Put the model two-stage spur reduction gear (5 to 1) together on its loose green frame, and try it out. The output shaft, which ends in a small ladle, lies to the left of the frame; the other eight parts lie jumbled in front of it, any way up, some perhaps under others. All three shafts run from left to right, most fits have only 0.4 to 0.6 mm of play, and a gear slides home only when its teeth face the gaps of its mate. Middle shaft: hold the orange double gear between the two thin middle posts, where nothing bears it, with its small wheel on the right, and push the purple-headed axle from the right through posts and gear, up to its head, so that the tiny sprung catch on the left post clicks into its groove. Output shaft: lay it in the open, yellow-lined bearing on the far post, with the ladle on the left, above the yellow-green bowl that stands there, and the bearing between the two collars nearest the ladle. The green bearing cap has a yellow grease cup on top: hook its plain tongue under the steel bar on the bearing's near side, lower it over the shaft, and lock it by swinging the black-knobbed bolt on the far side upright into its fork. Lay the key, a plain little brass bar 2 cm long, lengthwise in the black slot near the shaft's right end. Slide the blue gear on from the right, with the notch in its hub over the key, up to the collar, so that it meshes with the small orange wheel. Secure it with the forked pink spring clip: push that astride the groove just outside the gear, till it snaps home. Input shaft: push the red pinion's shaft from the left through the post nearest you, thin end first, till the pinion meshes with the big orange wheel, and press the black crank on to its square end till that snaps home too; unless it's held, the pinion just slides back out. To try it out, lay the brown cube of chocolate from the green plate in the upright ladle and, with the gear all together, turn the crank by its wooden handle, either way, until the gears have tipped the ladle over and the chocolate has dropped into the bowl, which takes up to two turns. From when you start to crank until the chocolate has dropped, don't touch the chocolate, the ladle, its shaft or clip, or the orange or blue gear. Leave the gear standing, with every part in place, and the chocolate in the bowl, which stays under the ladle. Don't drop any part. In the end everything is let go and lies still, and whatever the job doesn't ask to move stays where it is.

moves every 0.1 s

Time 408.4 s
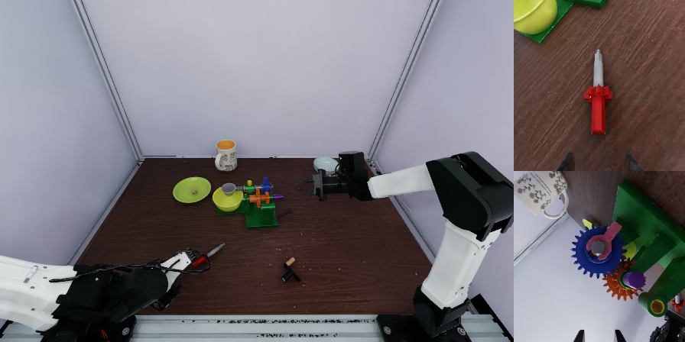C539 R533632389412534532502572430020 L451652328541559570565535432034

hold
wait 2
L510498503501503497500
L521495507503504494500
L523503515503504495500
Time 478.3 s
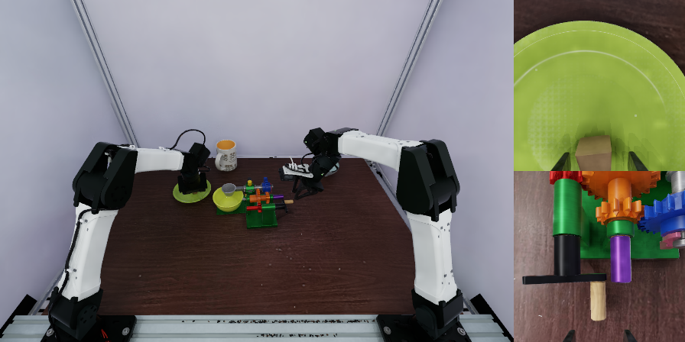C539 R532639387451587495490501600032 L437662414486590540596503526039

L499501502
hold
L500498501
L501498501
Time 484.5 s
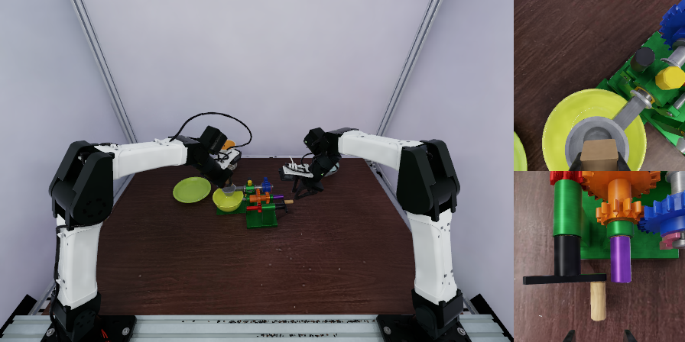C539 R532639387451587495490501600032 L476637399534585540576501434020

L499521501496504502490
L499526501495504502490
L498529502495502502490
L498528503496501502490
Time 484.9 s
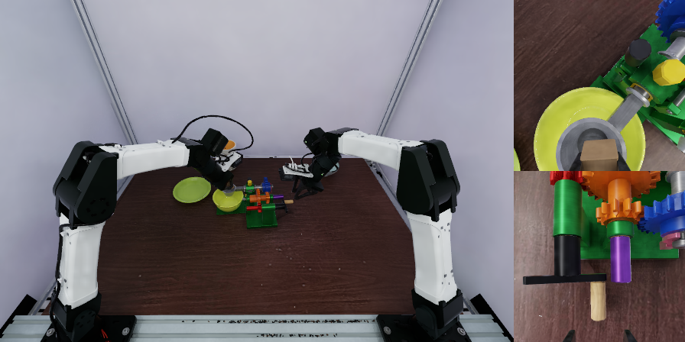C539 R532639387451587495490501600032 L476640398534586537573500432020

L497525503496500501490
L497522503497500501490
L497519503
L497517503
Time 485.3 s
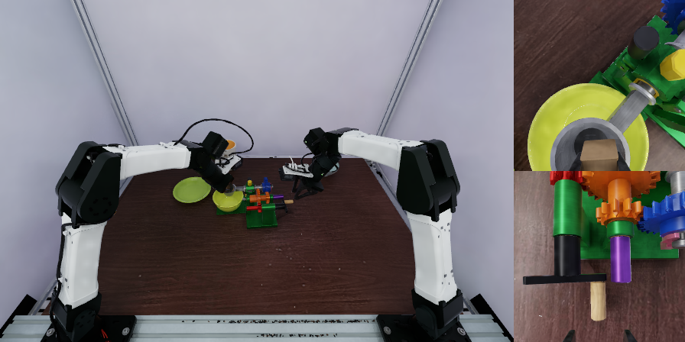C539 R532639387451587495490501600032 L476643398534587536573500432020

L497516504
L498515503
L498515503
L498513503
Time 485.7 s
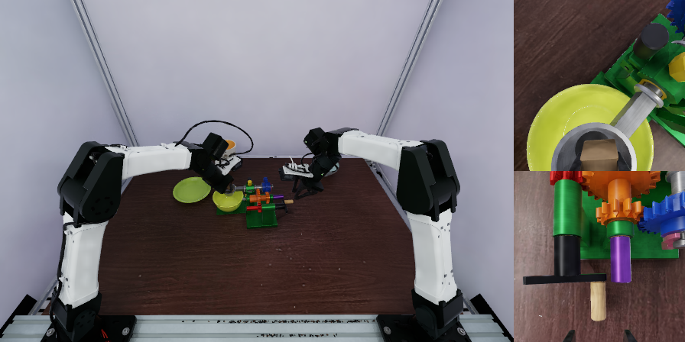C539 R532639387451587495490501600032 L476644399534587536573499432020

L498510501
L499505499
L499505499
L499505499
L499505499
L499505499
L499505499
L499504499
L499504499
L499504499
L499504499
L499504499
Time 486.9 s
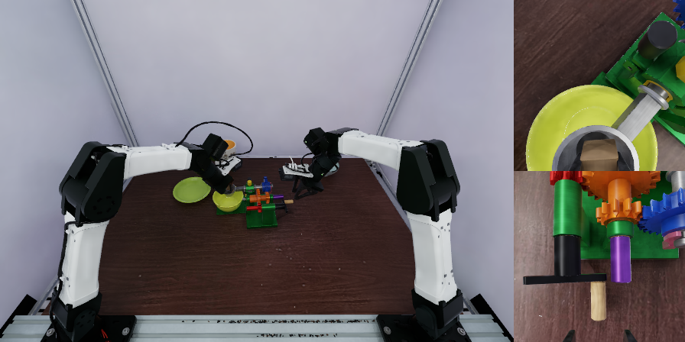C539 R532639387451587495490501600032 L476645399534587535573499432020

R498502502501500501500 L500503499499501501514
R495504503 L502501499500501500506
R492511502 L502500499
R489518502501500501500 L500501496
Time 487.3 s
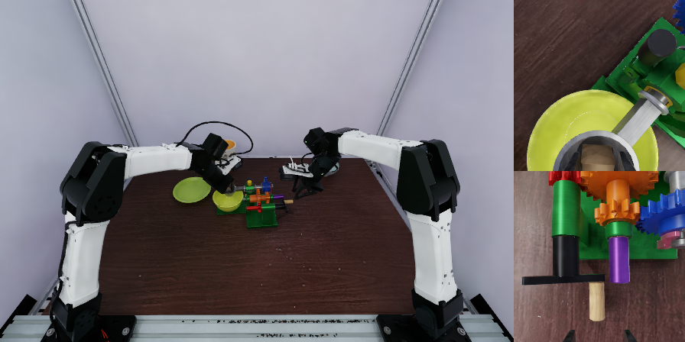C539 R532639387451587495490500600032 L476645400535586536573499431026

R486524500 L500500496
R484527498 L499500496
R485525498 L498498493
R487525499499500499500 L496496491498501502500
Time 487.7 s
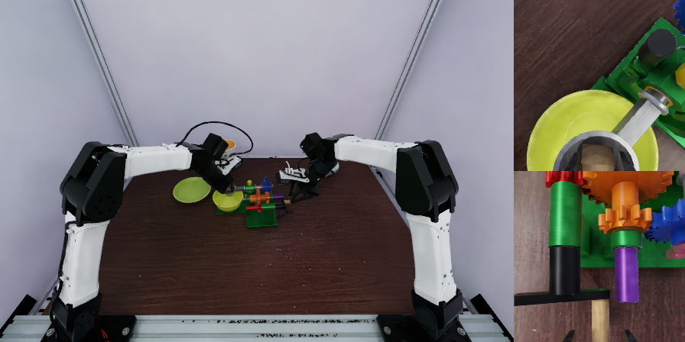C539 R529643386450587496490499599032 L476645400535586536573499431026

R491522500 L492489487497501502500
R493521500 L488481482497501503500
R495520500 L487468478497504501500
R496519499498500498500 L487455475499507499500
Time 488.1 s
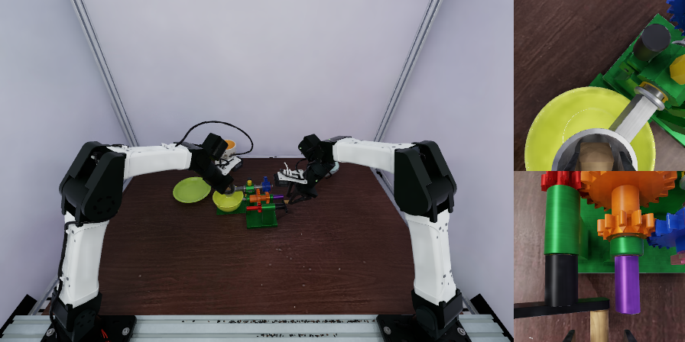C539 R528644386450586496490498599032 L476644398535587534571498430026

R496518499498500498500 L489440480506518492500
R497519499498500498500 L494427488514529483500
R497518499498500498500 L491428500527540475500
R497518499497500498500 L488430512539547469500
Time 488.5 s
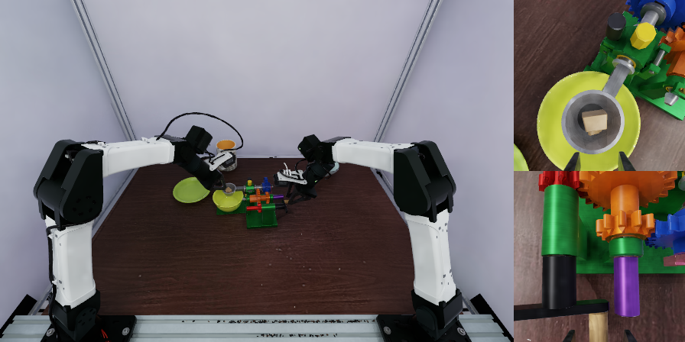C539 R528646386450586496490499599032 L469636395551581527554494416026

R497516498497500498500 L481450513549548468500
R499510499 L479464512556547469500
R500503501 L480482502556541473500
R501498502 L482488497554535476500
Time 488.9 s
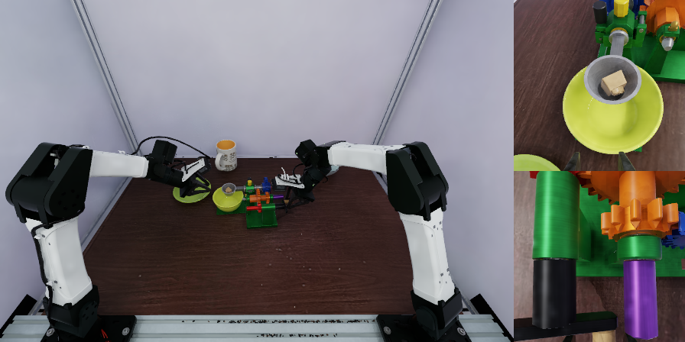C539 R527650385451587493490502599032 L457641397578556527524513404026

R501498502 L488492495546527481500
R501498501 L490501495537521485500
R501498501 L495497496527515489500
R501498501 L498491497521511492500
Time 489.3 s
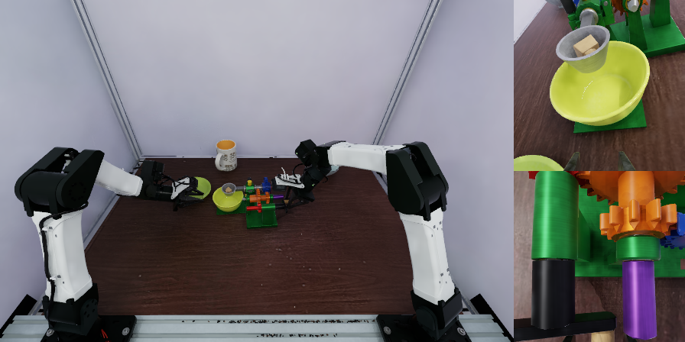C539 R527650385451587494490502599032 L452651394588540525512532406026

R501498501 L501481500516507494500
R501498501 L503475501514505495500
R501498501 L504475502511504495500
R501498501 L503477502509504496500
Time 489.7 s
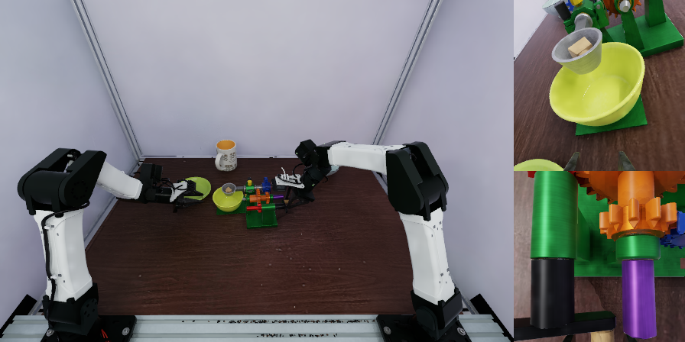C539 R527650386451587494490501599032 L451651394590537525510538408026

R500498501 L503478502507503496500
R500498500 L503479501507503497500
R500498500 L502480502506502497500
R500498500 L502482502505501498500
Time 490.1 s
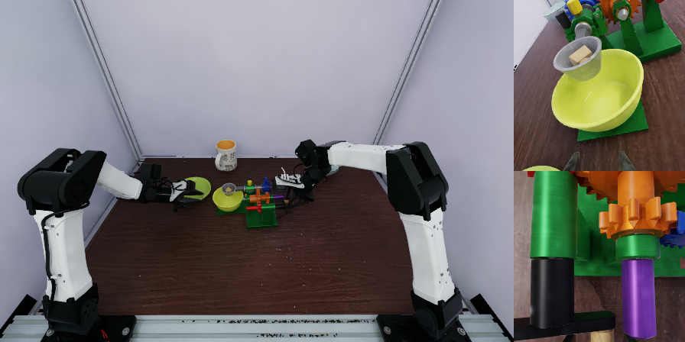C539 R527650386451587494490501599032 L452649394591534524509540409026

R500498500 L501484502504501499500
R500498500 L500487502504500499500
R500498500 L500491502
R500498500 L500497502
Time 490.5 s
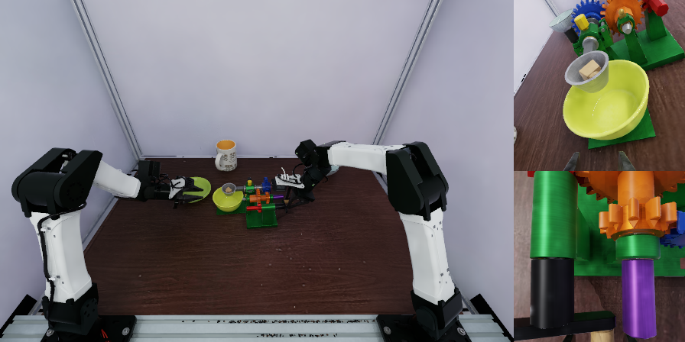C539 R527650386451587494490501599032 L452645394592532525509545411026

R500498500
R500498500 L499502501
R500498500 L500503500
L500502500
L500502500
L500502500
L500502500
L500502500
L500502500
L500502500
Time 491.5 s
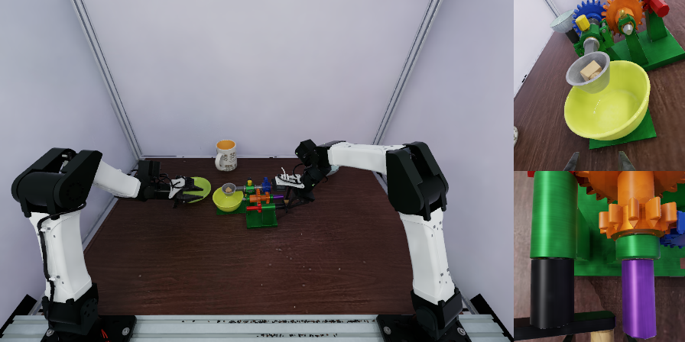C539 R527650386451587494490501599032 L452645394592532525509544411026

R500499500501500500495 L500502500
R500499500501500500495 L500502500
R500499500500500500495 L500502500
R500501500500500500495 L500502500
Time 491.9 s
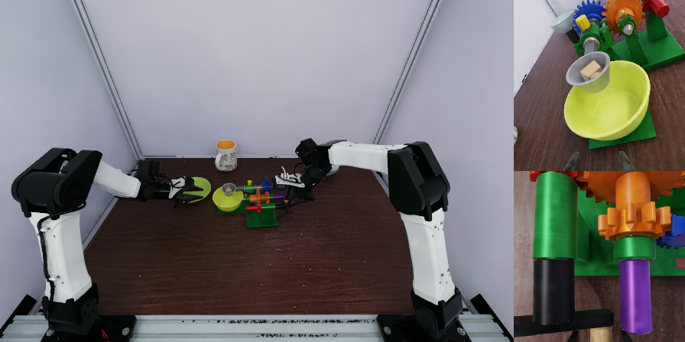C539 R527649386451587495490500599026 L452645394592532525509544411026

R500502500500500499495 L500502500
R500502500500500499495 L500502500
R500502500500500500495
R500502499499500500495 L500502500
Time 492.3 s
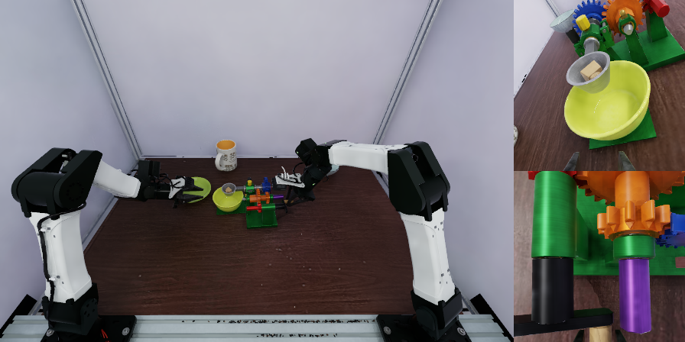C539 R527649386451587495490500599019 L452645394592532525509544411026

R500502499499500500495 L500502500
R500502499499500500495
R500502499499500500495
R500502499499500500495
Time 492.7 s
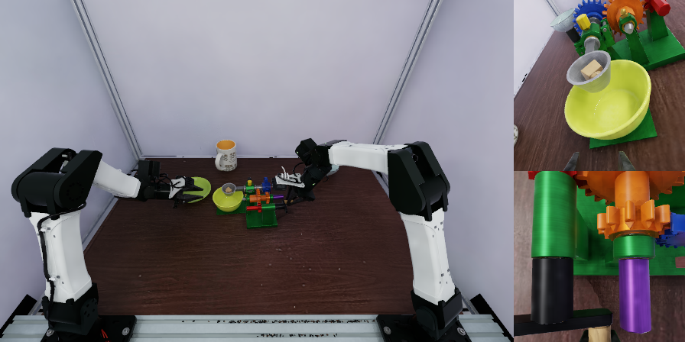C539 R527649386451587495490500599013 L452645395591532525509544411026

R500502499499500500495
R500502499499500500495
R500502499499500500495
R500502499499500500509
